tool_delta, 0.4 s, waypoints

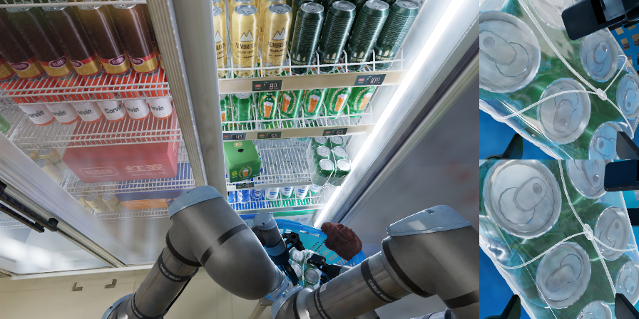R 306 1091 255, -41 84 36, -58 -54 60, 88. L 204 1091 226, 38 82 -42, 33 -55 -77, 87. Camera 890, 0 80 60, 100 0 0

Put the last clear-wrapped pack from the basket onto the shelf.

R502503502500500500499 L502502503500500500501
